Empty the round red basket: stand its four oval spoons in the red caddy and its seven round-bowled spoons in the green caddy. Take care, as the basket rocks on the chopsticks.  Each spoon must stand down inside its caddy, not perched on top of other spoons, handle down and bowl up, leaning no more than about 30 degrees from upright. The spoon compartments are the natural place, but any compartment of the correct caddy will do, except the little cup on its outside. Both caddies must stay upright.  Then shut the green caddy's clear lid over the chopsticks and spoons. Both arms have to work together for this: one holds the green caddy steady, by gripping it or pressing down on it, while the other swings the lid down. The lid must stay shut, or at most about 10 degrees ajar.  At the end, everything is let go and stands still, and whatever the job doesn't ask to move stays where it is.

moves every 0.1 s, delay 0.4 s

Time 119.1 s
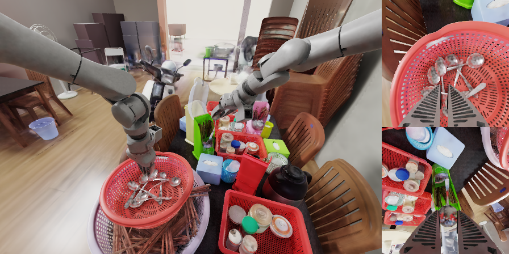C536 R531597412468577555407484468040e603499302 L454635356494599513587511452015e420489307 E500536

R496502503503497499490 L494505496498498501500
R496503502502497499490 L496504496498499500500
R496503502502497499490 L496504496498499500500
R496502502502497499490 L496504496
R497501503502498499490 L497504495498498500500
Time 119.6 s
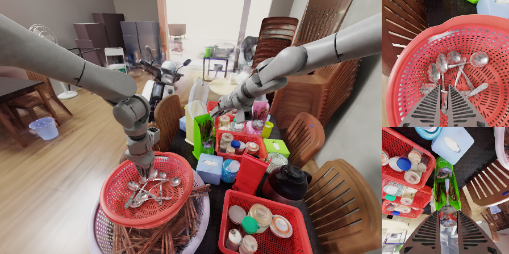C536 R530597415467574559409491460040e603500302 L452638355493599509590510457015e421491308 E500536

R497502503502498499490 L498504496
R498502503 L497503497
R498502502501498500490 L497503497499499501500
R497501502501498500490 L497503497
R498501502501498499490 L497503498499499501500
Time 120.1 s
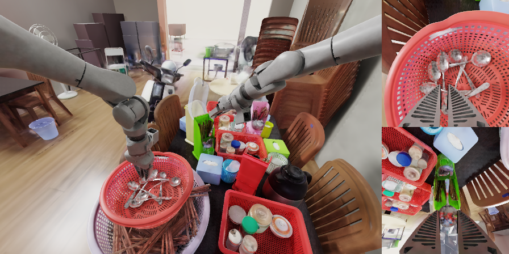C536 R529598416467573560410495456040e602501303 L451639354493600507591509459015e421491309 E500536

R497501502502498499490 L498503498
R497501501 L497502499499499500500
R497502500501498500490 L497502499
R498502501 L498503497
R498502501501498499490 L498503496498499500500
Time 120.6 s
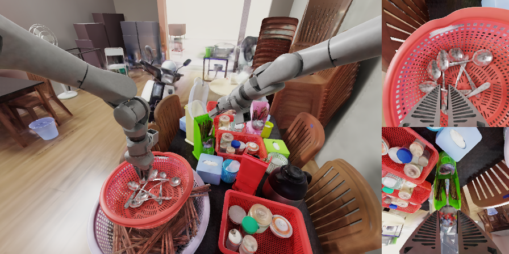C536 R528598418466572561411497454040e602501304 L450640354492600506591509460015e422492309 E500536

R498501502 L498503496
R497501502502499500490 L498503496
R497501501 L498502496
R499502499e498497500 L499502497
Re497496500 L499502497
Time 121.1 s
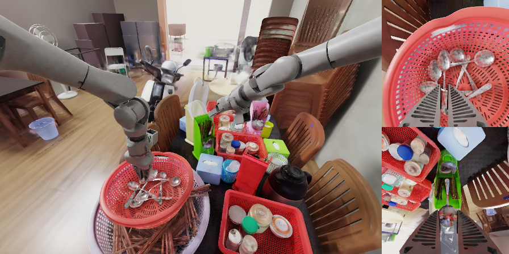C536 R528599419466571562412499452040e602502304 L450641354492600505592509462015e422493310 E500536

R496498499 L499501497
R497498499 L499501497
R498499500 L499501498
hold
hold
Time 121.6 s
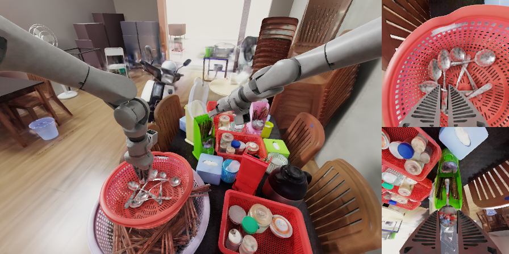C536 R528599419466570563413501451040e601501304 L450642354492600504592509462015e422493310 E500536

hold
hold
hold
hold
hold
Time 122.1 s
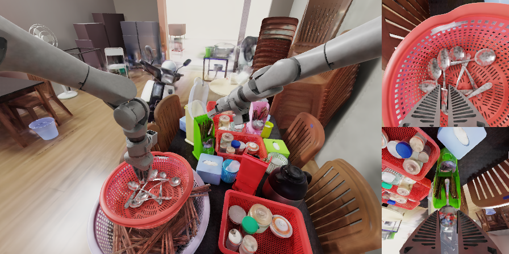C536 R527599419465570562413500451040e601502304 L449642353492600504592509462015e422494310 E500536

R499505502 L499506500
R498509504 L499512500500499500500
R496513504500500501490 L499515501
R495513504 L499515503
R495512504501500501490 L499515503
R494512505 L499516503500499501500
R496509503 L499511503
R498510502 L500507502
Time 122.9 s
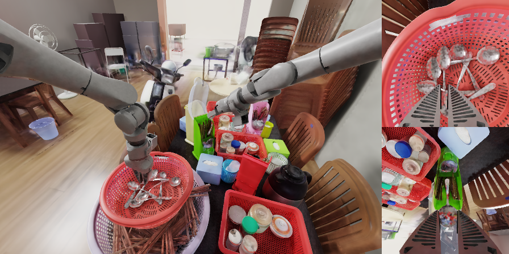C536 R527603421465569563412500452040e600504306 L449647353492600503592509462015e423496312 E500536

R498513502 L500506503
R498516501 L500507503
R498517501 L500507503
R499517501499500500490 L500506503
R498517501 L500506504
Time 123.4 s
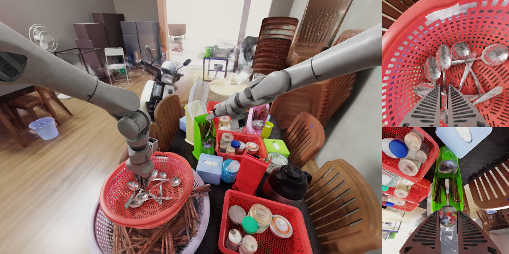C536 R526607423464569563412499452040e599507307 L448651353491600503592509462015e424499313 E500536

R497516500 L500507504
R497511499 L500505503
R497511500 L500502503
R497514501499499499490 L500500503
R497517500e492507505 L500500503
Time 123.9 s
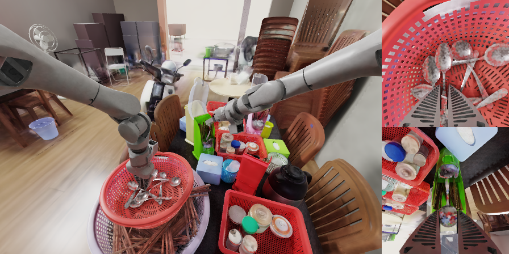C536 R526615424465569563412499452040e597512310 L448655353491600503592509462015e425501314 E500536

R497517499 L501500503
R498518499 L501500503
R498518499 L500500502
R499519499499500499490
R499514499
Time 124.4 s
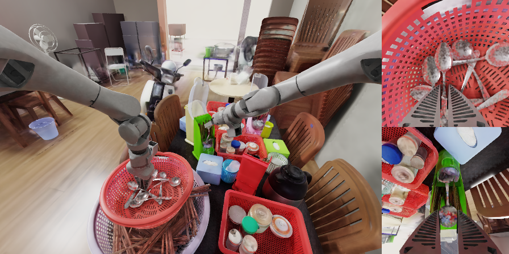C536 R525620424465570562412499452040e595515311 L448655353491600503592509462015e425502315 E500536

R499514499 L500500501500500500485
R499516499 L500500501500500500485
R498518499498500500490 L500500500500500500494
R498518499 L500500500500500500494
R498518498 L500500500500500500494
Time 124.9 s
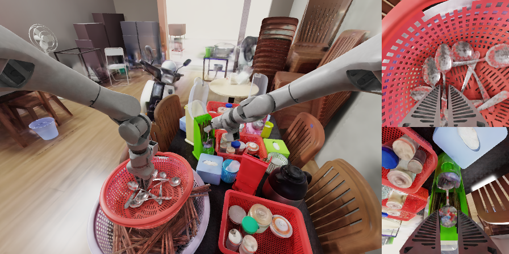C536 R524627425465570562412499452040e593519313 L448655353491600503592509463011e425502315 E500536

R497518498
R496517499499499499490
R497512499
R497506498499499500515 L501494502506500498494
R498503498500500500515 L502489505511500496494
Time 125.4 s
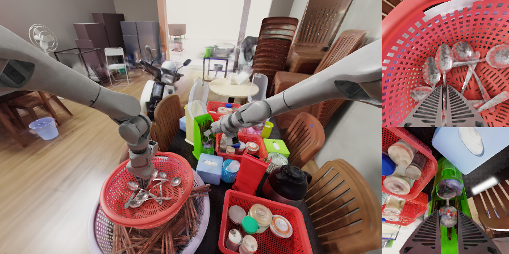C536 R525634425466571561412499452040e591524314 L448655354491600503592509463007e424502314 E500536

R498502498500500500514 L504485506512500495494
R499502498 L505485508512500495494
R499502499 L505486510512499495494
R499502499 L506486510512499495494
L504490507508499496494
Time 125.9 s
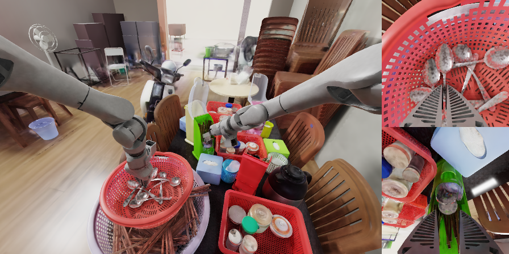C536 R524637425466572561412499452051e590527314 L448653355494599512592510463007e418500311 E500536

R502495496 L503493505505499497494
R505491493 L502494505505500498494
R507487493 L503494504505500498494
R508486494 L503494504505500498494
R507486494 L502494505505500498494
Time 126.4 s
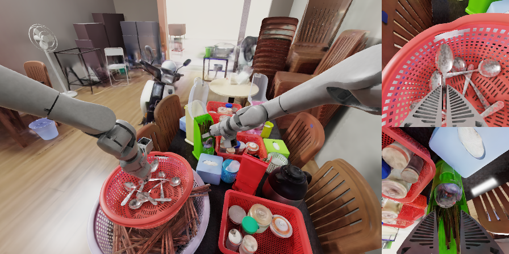C536 R524638424466572560412499452053e590526314 L450648359502596529593509465007e407498304 E500536

R507486494 L502494505505499498494
R508487494 L502494505505499498494
R508486494 L502494504504500498494
R506490496e503487497 L502496503
R505490497e502487497 L502496503503500499494e490507493
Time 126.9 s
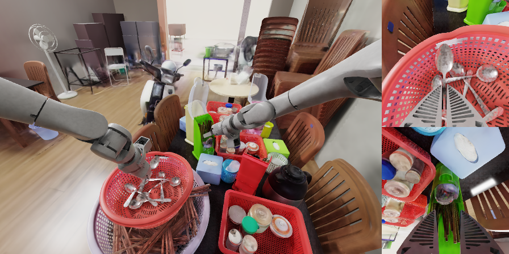C536 R525633420465572560413498451053e594521312 L451645361505593537593509465007e402499300 E500536

R503487495 L503495503505500498494e487510490
R504485494 L502497500504499498494
R507485494 L502497501504499498494
R507486494 L502496502505500498494
R507487494 L502496501505500498494
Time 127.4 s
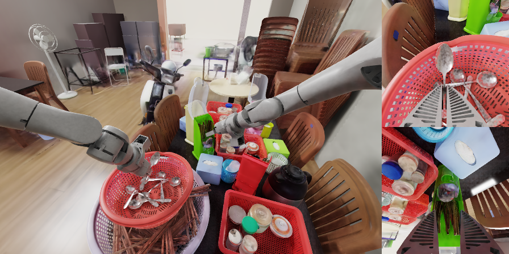C536 R528628417466572560413499451053e597515310 L452643364507590544593509466007e399501298 E500536

R508487493 L502495503504499498494
R508487493 L502495504504499498494e487512488
R506491496 L501497502503500498494e488512489
R504496499 L499496495
R503500499 L500490496
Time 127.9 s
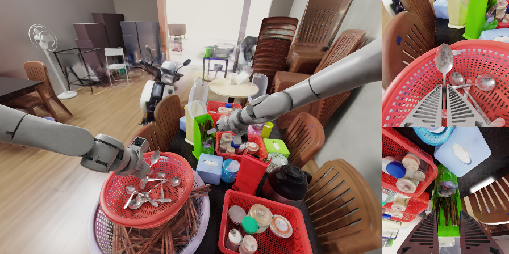C536 R529621413465572560413498451053e600510307 L453641364510586550594509467007e394504294 E500536

R503501499 L502486499
R503501500 L501488498
R502500500 L500489498
L499490499
L500492499
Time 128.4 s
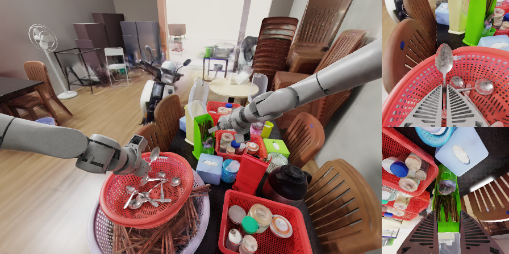C536 R531618412465572561412499452053e602507305 L453637366512584554594508467007e390506289 E500536

L500493498
L500493497
Re503504499 L500494498
Re503505499 L500494498
L500495498
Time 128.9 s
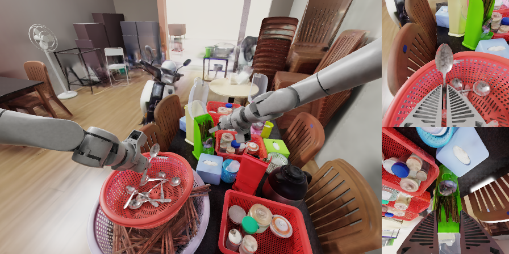C536 R531618412466572561412499452053e602507305 L453632366512584554594508467007e389504287 E500536

L500495498
L500496497
L500496497
L500497497
L499497498
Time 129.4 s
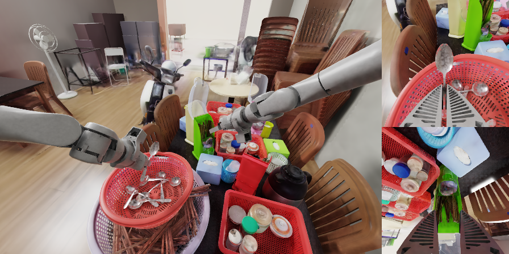C536 R532619412466572561412499452053e603508305 L453629366512584554594508467007e389502285 E500536

L499498497
L500498497
L501498497
L500498498
L500497498
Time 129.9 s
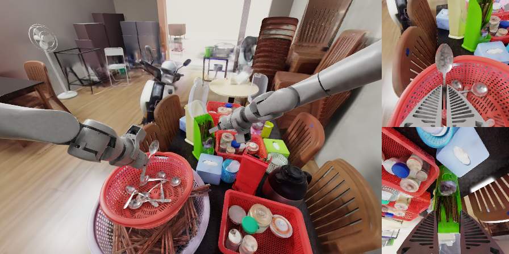C536 R531619412466572561412499452053e603508305 L453627366512583554594508467007e388502284 E500536

L500497498
L500498498
L500498498
L501498497
L501497497
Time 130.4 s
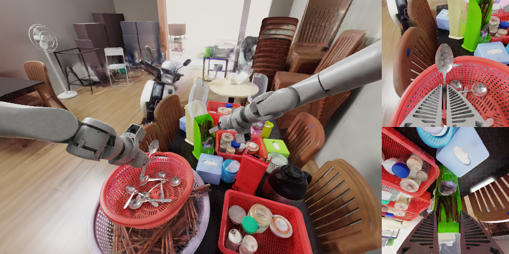C536 R531619412466572561412499452053e603508305 L453626366512584554594508467007e388501283 E500536

L500498498
L500499498
L500500498
L500500498
L500500498
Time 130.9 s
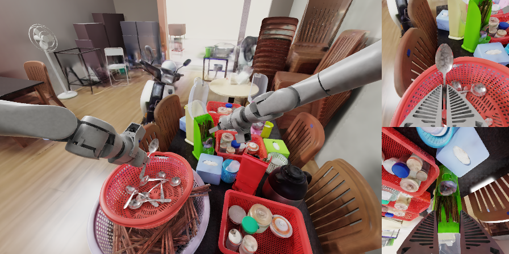C536 R531619412466572561412499452053e603508305 L453625366512584554594508467007e388501283 E500536

L500500498
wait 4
R499497495496503504500 L503497501503504502494
R498494490491507509500 L506494502505507504494
R497493491492506509500 L505496501504507504494
R497492491493506508500 L506496503504507504494
R496491489491508510500 L509495504505509504494
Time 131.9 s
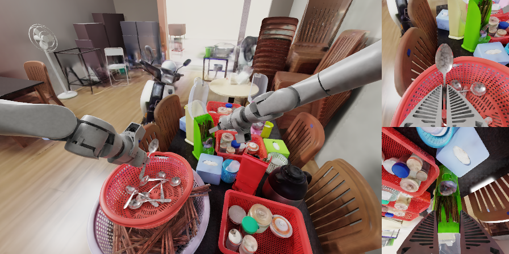C536 R531619412466572560412498452053e603508305 L453625365512583554594508466007e388501283 E500536

R496491490492506509500 L509496502504508503494
R496492491492506509500 L510496502504507503494
R496490490491508510500 L512495504505509504494
R497491492493506509500 L511496503505508503494
R497492492493506508500 L511497503504507503494
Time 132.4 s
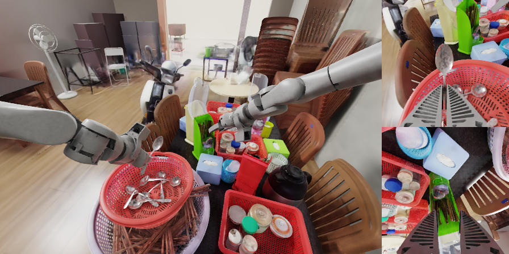C536 R530616407462575554409478465053e606508302 L456622367513580559588518456007e388500283 E500536

R496491491492507509500 L513497504504507503494
R497491492492507509500 L514496506505508503494e503503507
R499492493493507509500 L515496505505507503494e502504506
R498491492493507509500 L514498503504507503494
R496491491492506509500 L514498503504508504494
